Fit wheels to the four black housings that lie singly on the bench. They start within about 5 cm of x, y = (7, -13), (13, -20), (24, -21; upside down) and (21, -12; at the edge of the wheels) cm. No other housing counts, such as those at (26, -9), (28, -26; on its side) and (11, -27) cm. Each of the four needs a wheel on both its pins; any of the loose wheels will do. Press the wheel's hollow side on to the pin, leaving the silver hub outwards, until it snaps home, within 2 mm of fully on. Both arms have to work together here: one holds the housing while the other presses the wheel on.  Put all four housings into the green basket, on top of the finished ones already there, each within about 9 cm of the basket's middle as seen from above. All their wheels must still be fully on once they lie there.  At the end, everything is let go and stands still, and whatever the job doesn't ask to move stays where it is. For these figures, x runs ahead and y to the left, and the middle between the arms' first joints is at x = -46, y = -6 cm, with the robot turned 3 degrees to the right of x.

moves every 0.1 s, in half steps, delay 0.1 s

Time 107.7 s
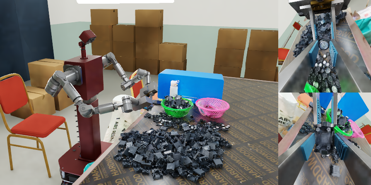C519 R515675671552549570582449475046e416653600 L515673676502549413425559531023e476666785

R500500500500500500520
hold
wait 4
R496496495
R491492488
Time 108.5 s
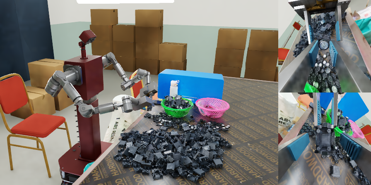C519 R514675671552549570582449475066e415653600 L515673676502549413425559531023e476666785

R484484478
R479480471
R485486476
R489490483
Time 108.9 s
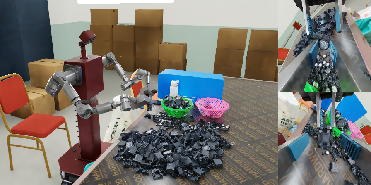C519 R511671667551549570582449475066e413653596 L515673676502549413425559531023e477665785

R495496491 L507492508
R499498498 L516486514
L532474529
L547464541
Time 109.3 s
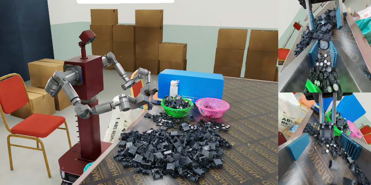C519 R510670666551549570582449475066e413653595 L518670679502549413425559531023e479663787

L552458545501496502490
L554460549503492503490
R507510512503508508469 L556474550509472512490
R514520527504518518469 L559484551511454519490
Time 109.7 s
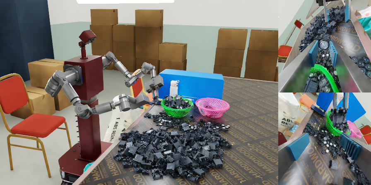C519 R511671666552550569583452472045e414652596 L530662689509552415419554524023e484658790

R528536554506536530491 L558494549512442521490
R539550573508550540500 L558502549510432522490
R543554584510558539500 L556502550505430519490
R543554591514564540500 L556500550498428518490
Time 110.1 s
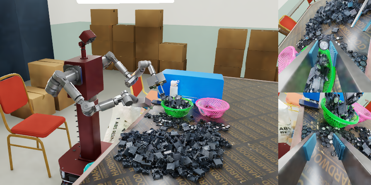C519 R518682679559561553577479439035e420651608 L542661700538560430409538483023e482659788

R542554581512558532500 L557500552494426513490
R537554574509552526500 L554502551491428510490
R522544556507534514500 L554500549485430505490e478514470
R510540528503516508500 L556498550481428500490e482512473
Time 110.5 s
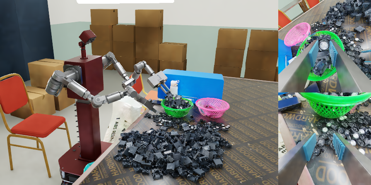C519 R525693696562570536551498414035e426649627 L554661711566560454430526434023e478662780

R505530509501508504500 L556500550477430495490
R499516504 L554498551473432491490
R500508500 L552498549470436487490
L549500546471442485490e495500493
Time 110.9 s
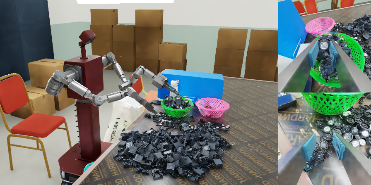C519 R526698695563571533547499412035e427649632 L566661722586549483475511404023e473665774

L536500534480460486490e512494509
L523498523488474490490
L510500509494488496490
Le506496506
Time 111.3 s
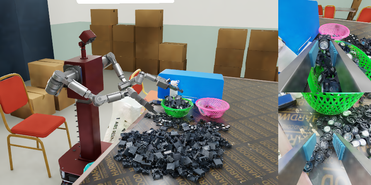C519 R526698695563571533547499412035e427649632 L572662727591542498498501400023e473665773

Le507498508
hold
hold
hold
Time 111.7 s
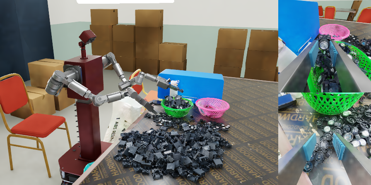C519 R526698695563571533547499412035e427649632 L572661727591541498497501400023e473665774

R498502501 L500508500
R498504501 L500516500
R498512501 L500530500
R496516501 L500544500e506510528
R496518499 L500550500e507510531
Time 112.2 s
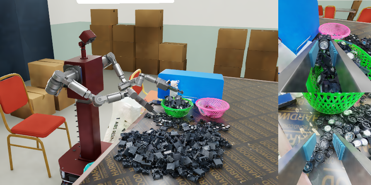C519 R526700695563571533547499412035e426650632 L572667727591541498498500400023e472666776

R497520499 L501548502
R500516500 L500538500
R500512500 L500524500
R500506500500500500465 L500510500500500500514
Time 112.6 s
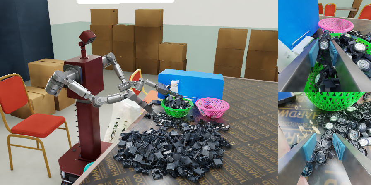C519 R526702696563570534548499412035e426651633 L572675727591541498497501400023e472668779

R500502500500500500465 L500502500500500500514
R499502498500500500478 L500502500500500500510
R498500501500500500478
R498500501500500500478
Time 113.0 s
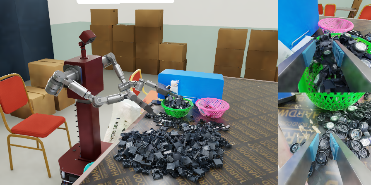C519 R526702696563570534548499412023e425651633 L572675727591541498497501400036e472669779

hold
hold
hold
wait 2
R500490500 L494494500
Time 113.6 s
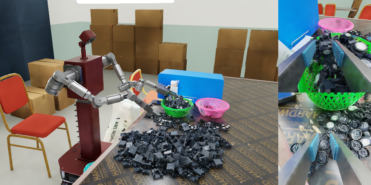C519 R526702697563570534548499412023e425652633 L572675727591541498497501400036e472669779

R500480500 L485488501
R497470497514508503490 L477474500501502502500
R494462496529518509490 L470462498501506504500
R490470489548528515490 L461470493507522512500e520490527
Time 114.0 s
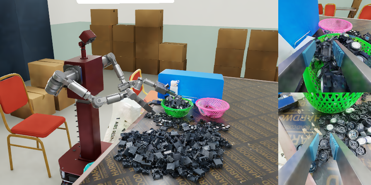C519 R525697696563569537541510410023e424654630 L567670727591542496495502400036e473668781

R486476486562534520490 L455478488512538521500e532484542
R483480483567536527490 L448488487513554525500
R482482485568534531490 L445500482513564525500
R483480483570532534490 L443502482510570522500
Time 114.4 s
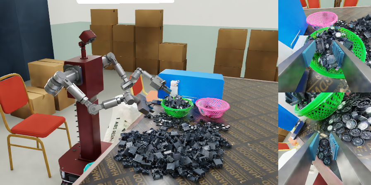C519 R521691693562558552511560420023e418662625 L556668723575559469456507410036e478665790

R483480483570530536490 L441500483507572521500
R482478485567528540490 L439500479497566516500
R482480485566526542490 L436502476488562515500
R484478486568522546490 L425514463472544523500
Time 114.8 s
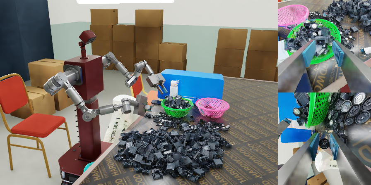C519 R518687689560545566474589463023e413669623 L542668719541566437417500445036e481663803

R482480485566518548490 L418518449458526530500
R484478486561514546490 L412526438450516539500
R484480486559512547490 L408532433449512546500
R488484491542508534490 L412530434454512544500
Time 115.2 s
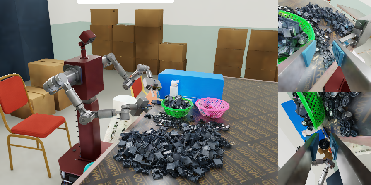C519 R514683686554531578440579510022e410672624 L523673706514547413415460465036e473671806

R494490494525504523490 L419528435458512543500
R497496497512502510490 L448522444472508529500
L472518451486504516500
L488508466496502506500
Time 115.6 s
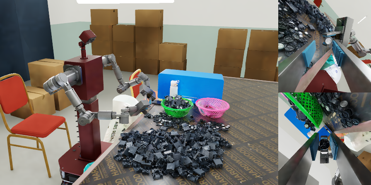C519 R513682685553528580433571520022e410672624 L512679694500529404425436481036e463680801

L497504480
L501502491
hold
hold
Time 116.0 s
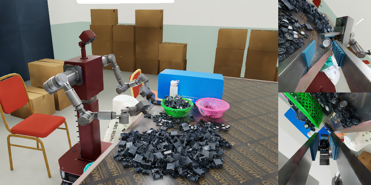C519 R513682685553528580433571520022e410672624 L511679691499528404426435482036e463680798

hold
L497500499
L497498497
L495498493
L494498489
L495500487
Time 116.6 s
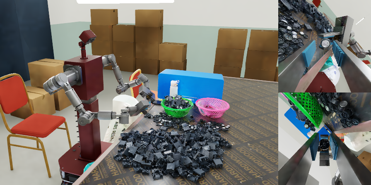C519 R513682685553528580433571520022e410672624 L510679690499528404426436482036e462680797

L498502484
L499502485
L500502489
L501502496
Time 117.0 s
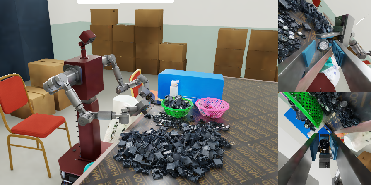C519 R513682685553528580433571520022e410672624 L510680687499528404426435482036e462680796

hold
hold
hold
L500500500500500500464
L500500500500500500464
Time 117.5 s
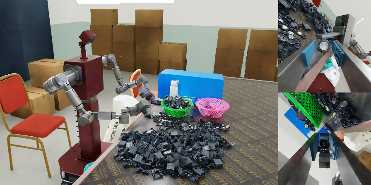C519 R513682685553528580433571520022e410672624 L510680687499528404426435481023e462680795

L500500500499500498478
L500500500500500500478
L500500500500500500478
hold
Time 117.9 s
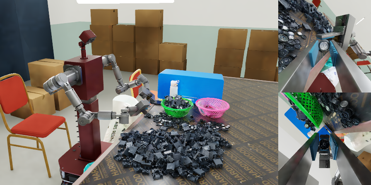C519 R513682685553527580433572520022e410672624 L510680687499528404426436482023e462680795

hold
R500500500500500500515
R500500500500500500515
R500500500500500500510
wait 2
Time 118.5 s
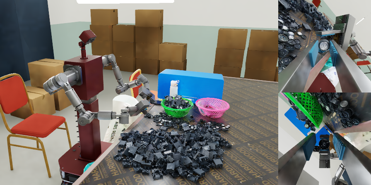C519 R513682685553527580433571520036e410672624 L510680687499528404426436482023e462680796

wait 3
R500502494 L501496508
R501504485 L501494515
R502508482488500491500 L503500533508498499490
R502512482475502484500 L507506549519498500490
R505514496455502469500 L513522561541496496490
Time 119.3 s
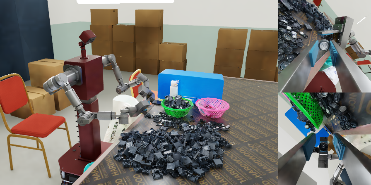C519 R513683683555531578438577514036e409673623 L510680693500534406426437477023e465678798

R506516511439500460500 L521534569558494496490
R506516517431496461500 L524542572566496495490
R509516518424494461500 L524544572571498496490
R509512518423490464500 L525544574573498497490
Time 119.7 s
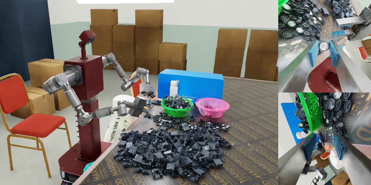C519 R514688685565549558463587469036e409672622 L514688708504574433426457448023e477667799

R507512519423486468500 L526540573574498499490
R509510518423484475500 L525540574572500504490
R509510520420482478500 L524538572572502504490
R509508520419478482500 L518536555554502504490
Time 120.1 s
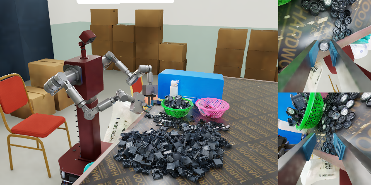C519 R516690688570561536483564425036e415666625 L519697723502597475428484433023e487652791

R506510521419476489500 L514536540540502505490
R507510519430478493500 L507536521522500503490
R504516518437480497500 L502534506506500500490
R504520511460488500500 L501526502
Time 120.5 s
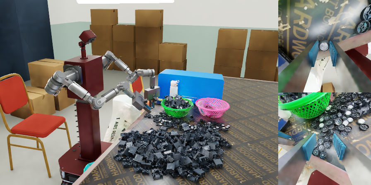C519 R517693692571570511501514401036e423655635 L521705730500600500427500432023e489644781

R502528510481494500500 L500516500
R501524502492498501500 L500508500
R499516503
R500508500
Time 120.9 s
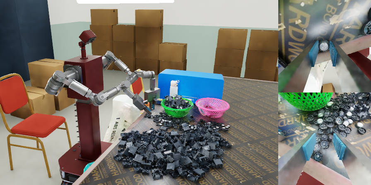C519 R518697693571571503506499400036e425651640 L521708730500600500427500432023e488646781

hold
hold
hold
R500502500 L500500500500500500514
R498504501 L500500500500500500514
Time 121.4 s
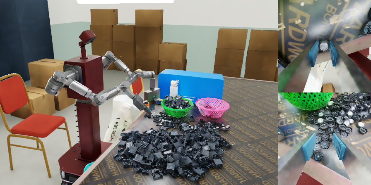C519 R518698693571571503506499400036e425651641 L521708730500600500427500432026e488646781

R498510501 L500500500500500500510
R500516500
R499518498 L500494500
R499520498 L500486500
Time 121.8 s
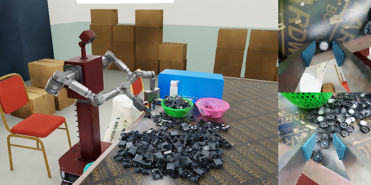C519 R518700694571571504506499400036e424652641 L521708730500600500427500432036e488645781

R500516500 L500474500
R500510500 L500466500
R500506500500500500464 L500470500
R500502500500500500464 L500480500
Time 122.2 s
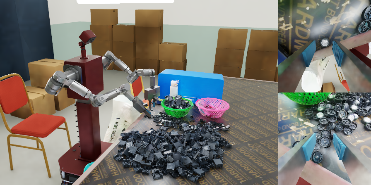C519 R518703694571571503506499400030e424653641 L521703731500600501427501432036e489644781

R500500500500500500478e506492494 L500490500
R500500500500500500478e506492494
R500498500499500498478
hold
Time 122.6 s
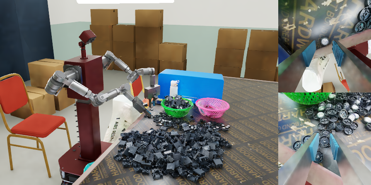C519 R518703694571571504506499400023e424652640 L521701731500600501427501432036e489643781

hold
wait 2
R499490498
R500480500503500501490
R499468496522506501490 L496494489489500498500
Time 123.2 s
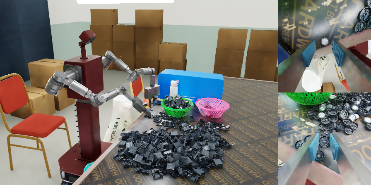C519 R517702695571571505506500400023e424653638 L521701731500600501427501432036e489644783

R498460494540512498490 L494486479477498495500
R495470487561520504490 L488474460454498495500
R495474485579524508490 L482462443434500494500
R493478481586524514490 L478456440427500497500
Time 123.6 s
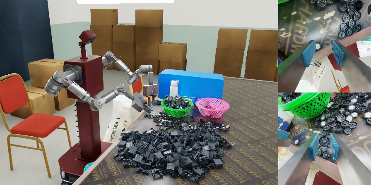C519 R517693693571565525492543410023e420659629 L519694721505595468426481435036e486653792

R491480482585522518490 L478454438425500499500
R492480484585520525490 L477456436423500500500
R492476484585518531490 L477454436422502502500
R492476484583514536490 L478456438429504504500
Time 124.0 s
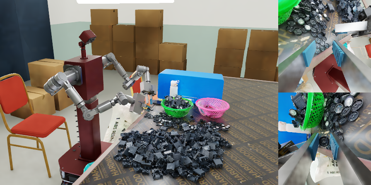C519 R515689690568554551473582450023e412668620 L515685708505566425425453454036e475669802

R492476484583510540490 L480460437434504505500
R493476486575506543490 L485478446455504505500
R493476486571502545490 L491492450472502506500
R495480491552500532490 L495498463488502502500
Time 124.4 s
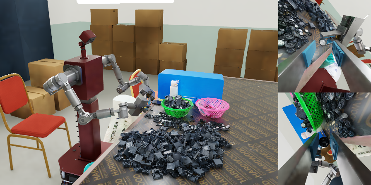C519 R513684686558536573443582504023e408672619 L511679696500531405425437479036e463680801

R496486495533498522490 L498502477
R499492498515498512490 L500502489
hold
hold
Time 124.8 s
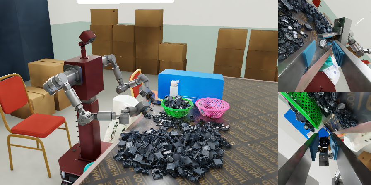C519 R513683685553528580432571519023e409671620 L510679692499528404426435482036e462680798

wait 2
L499500498
L501502496
L501504491
L502506487
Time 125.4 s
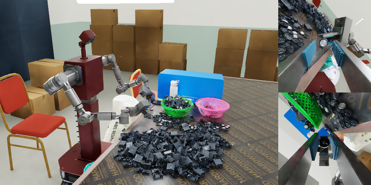C519 R513683685553528580432571519023e410671620 L510679691499528404426435482036e462680797

L500506483
L500506481
L499504485
L500502489
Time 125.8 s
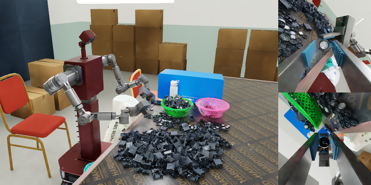C519 R513683685553528580432571519023e410671620 L511680687499528404426435482036e462680795

L501502496
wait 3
L499500498
L501502496
L501502496500500500464
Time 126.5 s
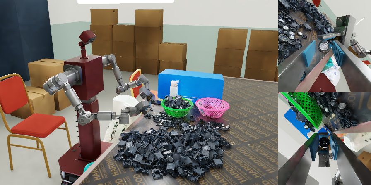C519 R513683685553528580432571519023e410671620 L511681686499528404426435482036e462680794

L499500498500500500464
L500500500500500500478
L500500500500500500478
L500500500500500500478
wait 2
R500500500500500500514
R500500500500500500514
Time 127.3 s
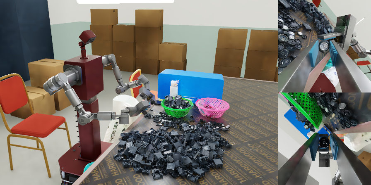C519 R513683685553528580432571520026e410671620 L511681686499528404426435482023e462680794

R500500500500500500510
hold
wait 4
R499502492 L498498507
R499504485 L499496515
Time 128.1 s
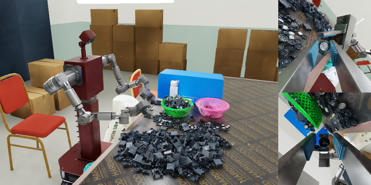C519 R513683685552528580432571520036e409671620 L511681686499528404426436482023e462680794

R506510470487504492500 L501490525501502491490
R513514455474506486500 L501484532504504482490
R524516449454506478519 L501474525511508460490
R534516445436508470519 L500470519517514441490
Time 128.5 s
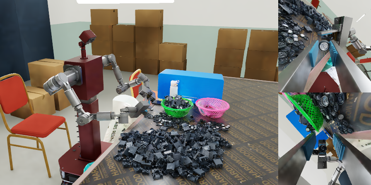C519 R515685677558538572440580506049e410670616 L511677692501532405416449482023e465678798

R538516442426506471505 L502466516521520429490
R538514440421502475500 L500462513524524424490
R538514442420498480500 L502460512524526425490
R540510441422496483500 L502460512527528427490
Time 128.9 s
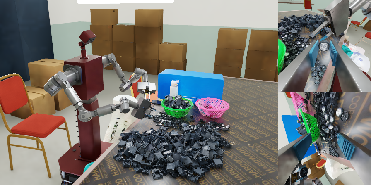C519 R522688666568557547455582465055e413664611 L511670695505544410400497493023e472673802

R539510443420492490500 L500462511527530433490
R538510442418490496500 L500464511526532436490
R537508444418488502500 L503474508518524455490
R537510444420488508500 L502482506513516472490
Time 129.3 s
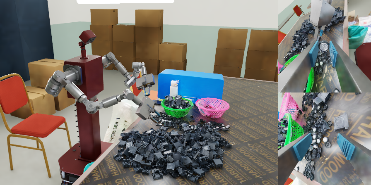C519 R532692650569573506463542417055e424649616 L512662697512557419414547520023e483661803

R532510454433488509500 L501490502506508487490
R529510462442490510500
R518520479465494508500
R508524497486496503500
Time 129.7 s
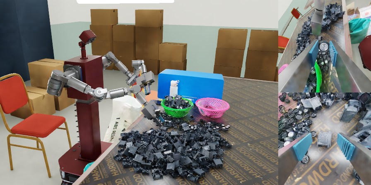C519 R537695643564574480468501405055e431637628 L512660697512559420418551525023e485657803

R504520501
R502516499
R500508500
hold
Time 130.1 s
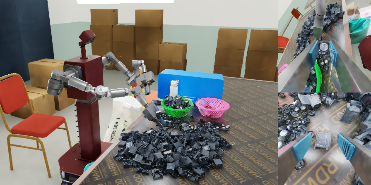C519 R538698641564574478468499405055e431636631 L512660697512559420418551525023e485657803

hold
hold
R498502501
R498504501500502500500
R499510503
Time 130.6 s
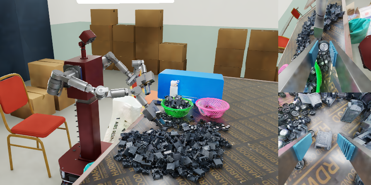C519 R538698642564574478468499405055e431636632 L512660697512559420418551525023e485657803

R498514505500502500500
R497522503
R499526503
R499522503
